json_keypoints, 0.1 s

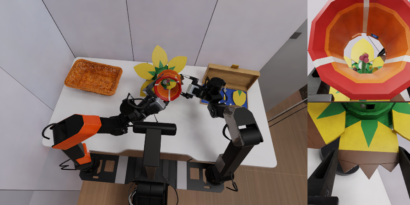R 388 -99 176, 46 88 -12, 73 -30 61, 74. L 275 -33 308, 76 -62 19, -42 -69 -59, 77. Camera -106 -4 889, 46 2 -89, 8 -100 1
{"right": {"points": [332.7, -204.7, 191.2, 354.0, -85.3, 147.5, 422.5, -113.3, 205.1]}, "left": {"points": [183.6, 41.2, 286.2, 254.4, -67.0, 279.9, 295.4, 0.2, 337.0]}}

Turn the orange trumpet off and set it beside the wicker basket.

{"right": {"points": [332.8, -204.7, 191.0, 358.9, -87.4, 151.5, 417.6, -111.3, 200.9]}, "left": {"points": [184.3, 42.5, 285.2, 258.9, -59.6, 282.5, 292.7, -4.7, 330.3]}}
